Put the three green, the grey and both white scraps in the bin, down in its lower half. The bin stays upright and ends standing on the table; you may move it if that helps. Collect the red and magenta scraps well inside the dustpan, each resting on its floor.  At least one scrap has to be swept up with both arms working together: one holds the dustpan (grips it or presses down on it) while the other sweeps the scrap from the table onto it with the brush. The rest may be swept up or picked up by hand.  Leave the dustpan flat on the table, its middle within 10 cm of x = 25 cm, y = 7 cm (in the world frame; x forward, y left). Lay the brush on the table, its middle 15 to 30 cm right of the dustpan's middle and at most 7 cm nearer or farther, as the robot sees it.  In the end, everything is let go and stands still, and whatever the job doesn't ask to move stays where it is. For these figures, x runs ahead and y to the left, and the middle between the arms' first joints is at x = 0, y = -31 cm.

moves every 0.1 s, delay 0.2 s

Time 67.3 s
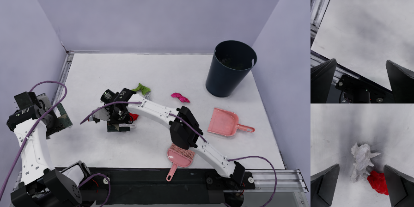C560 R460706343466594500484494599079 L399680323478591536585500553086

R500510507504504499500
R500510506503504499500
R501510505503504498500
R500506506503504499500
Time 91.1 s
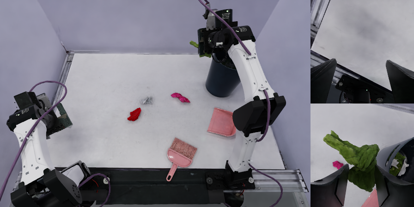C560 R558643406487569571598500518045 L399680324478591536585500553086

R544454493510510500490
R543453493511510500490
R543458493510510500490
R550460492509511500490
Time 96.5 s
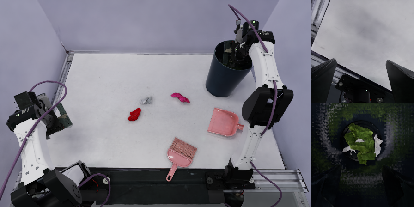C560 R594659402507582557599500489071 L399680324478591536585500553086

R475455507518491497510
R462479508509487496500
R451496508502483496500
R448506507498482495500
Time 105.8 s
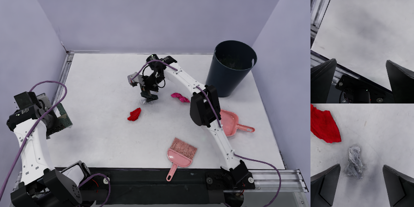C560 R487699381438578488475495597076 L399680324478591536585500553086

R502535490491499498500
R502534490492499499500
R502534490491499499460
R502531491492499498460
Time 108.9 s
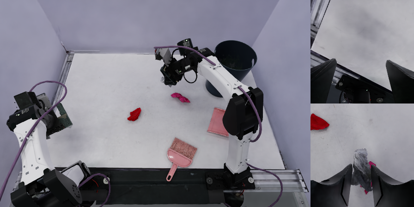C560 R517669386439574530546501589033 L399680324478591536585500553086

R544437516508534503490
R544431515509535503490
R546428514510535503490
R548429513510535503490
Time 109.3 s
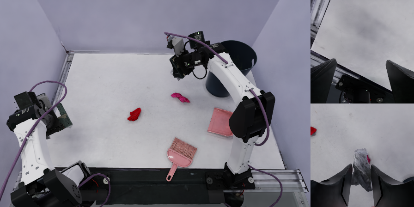C560 R528660391450574545569502573033 L399680324478591536585500553086

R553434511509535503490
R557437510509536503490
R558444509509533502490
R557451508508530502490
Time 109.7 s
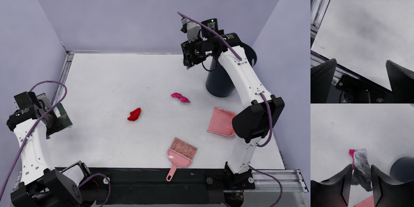C560 R541646395465572560587501550033 L399680324478591536585500553086

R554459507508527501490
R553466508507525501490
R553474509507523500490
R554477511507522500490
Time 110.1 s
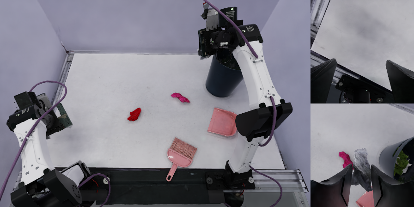C560 R556636397479569569596501528033 L399680324478591536585500553086

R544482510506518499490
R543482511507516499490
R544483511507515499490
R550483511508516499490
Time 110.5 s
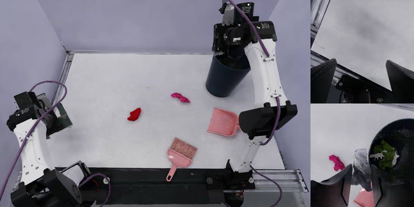C560 R569634399489568572599501514033 L399680324478591536585500553086

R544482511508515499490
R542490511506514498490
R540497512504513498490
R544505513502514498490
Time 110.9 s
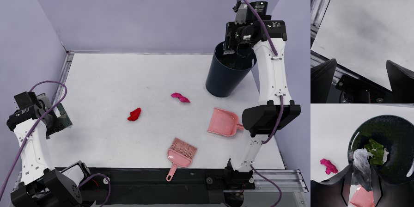C560 R582634401497568573600501503033 L399680324478591536585500553086

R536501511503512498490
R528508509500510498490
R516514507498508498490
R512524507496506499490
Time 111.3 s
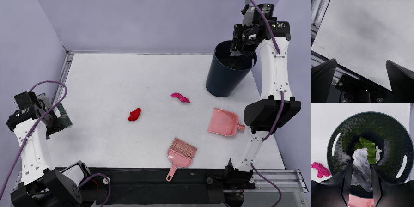C560 R591641403503572569600501495033 L399680324478591536585500553086

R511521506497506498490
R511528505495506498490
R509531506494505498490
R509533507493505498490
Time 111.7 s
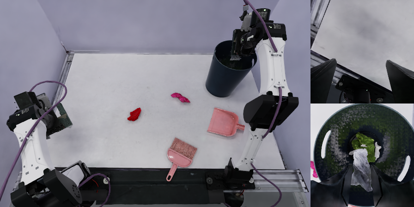C560 R592650403502578562600502494033 L399680324478591536585500553086

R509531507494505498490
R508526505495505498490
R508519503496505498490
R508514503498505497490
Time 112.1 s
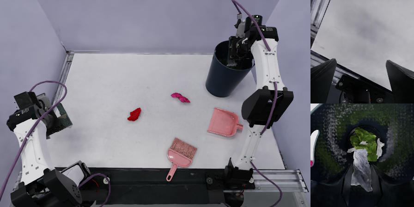C560 R592661404501584554600502494033 L399680324478591536585500553086

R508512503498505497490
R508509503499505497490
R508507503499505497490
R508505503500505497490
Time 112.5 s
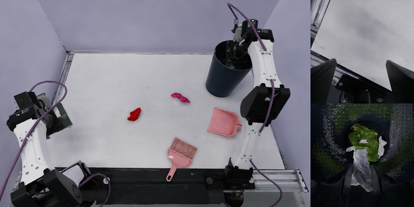C560 R592667405501587549600502494033 L399680324478591536585500553086

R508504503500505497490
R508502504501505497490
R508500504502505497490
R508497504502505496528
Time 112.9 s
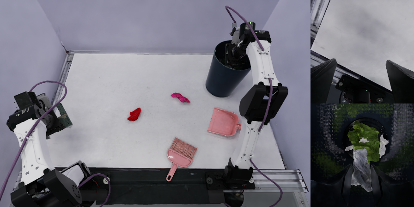C560 R592671404501589546600503494033 L399680324478591536585500553086

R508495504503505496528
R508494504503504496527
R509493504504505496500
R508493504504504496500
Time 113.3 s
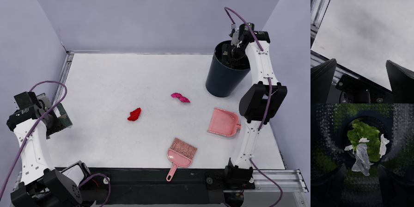C560 R592672404501590545600503493059 L399680324478591536585500553086

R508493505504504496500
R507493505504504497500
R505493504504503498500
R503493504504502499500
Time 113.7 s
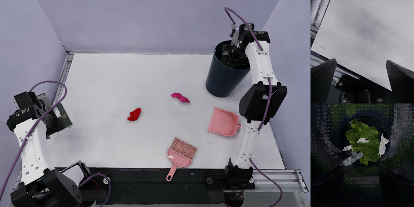C560 R593672404503589545600501492059 L399680324478591536585500553086

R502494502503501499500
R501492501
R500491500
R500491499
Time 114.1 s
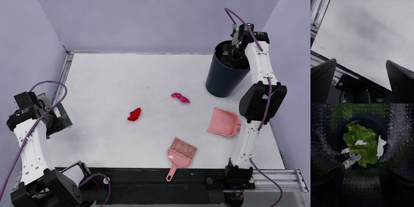C560 R594673405505589546599499490059 L399680324478591536585500553086

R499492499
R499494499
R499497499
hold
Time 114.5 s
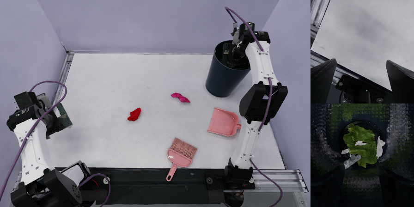C560 R594670405506588548599499489059 L399680324478591536585500553086

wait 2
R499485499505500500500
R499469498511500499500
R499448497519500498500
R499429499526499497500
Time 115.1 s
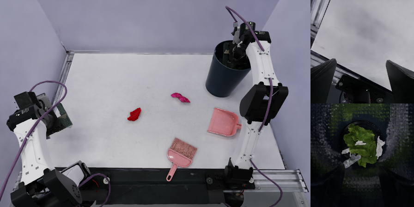C560 R594669404506587549599499489059 L399680324478591536585500553086

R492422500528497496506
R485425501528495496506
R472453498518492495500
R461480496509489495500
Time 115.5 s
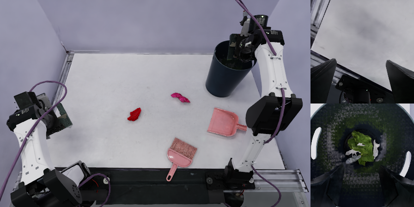C560 R593645401508571570599499490065 L399680324478591536585500553086

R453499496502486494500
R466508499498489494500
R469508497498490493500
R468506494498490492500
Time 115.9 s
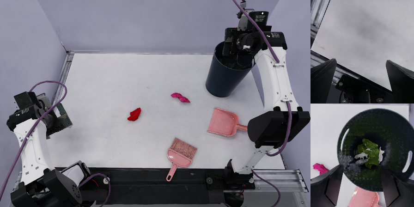C560 R580638398501566575600497501065 L399680324478591536585500553086

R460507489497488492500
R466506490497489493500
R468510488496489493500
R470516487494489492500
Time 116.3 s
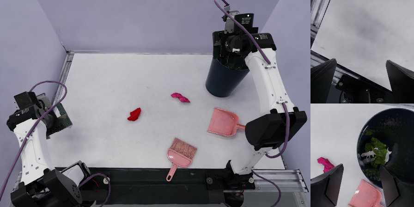C560 R569638395496566575599493511065 L399680324478591536585500553086

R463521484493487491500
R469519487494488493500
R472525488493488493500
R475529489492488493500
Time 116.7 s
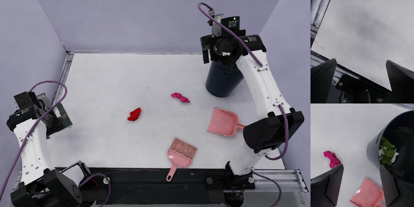C560 R558641392491569572597489523065 L399680324478591536585500553086

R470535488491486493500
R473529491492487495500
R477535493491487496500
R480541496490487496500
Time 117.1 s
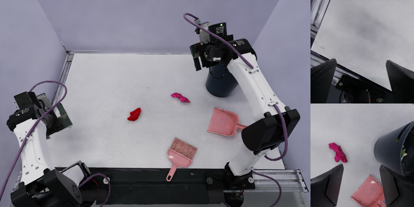C560 R550648388487574567593486533065 L399680324478591536585500553086

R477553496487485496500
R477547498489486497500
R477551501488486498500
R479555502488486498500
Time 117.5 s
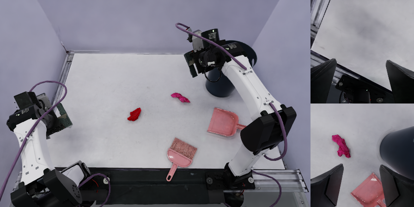C560 R547656385484579560590486542065 L399680324478591536585500553086

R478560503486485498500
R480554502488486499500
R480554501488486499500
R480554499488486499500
